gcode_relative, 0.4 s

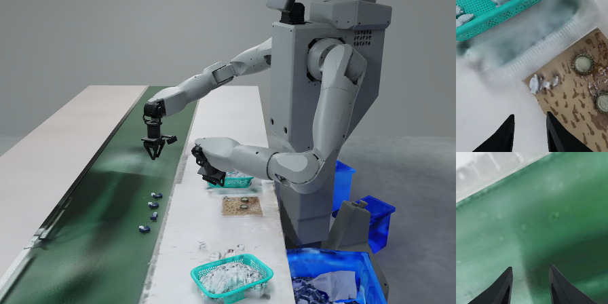R 552 -368 106, 0 -1 -100, 72 70 0, 33. L 373 -31 87, -41 -35 -84, -61 79 -3, 30. Camera 972 1697 886, -33 -88 -34, -94 35 0

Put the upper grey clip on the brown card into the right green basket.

T1 G91 G1 X0.0 Y0.0 Z0.0 A0.0 B0.0 C0.0 S34.1
T2 G91 G1 X-14.1 Y-4.5 Z-28.3 A0.2 B1.2 C0.5 S29.7
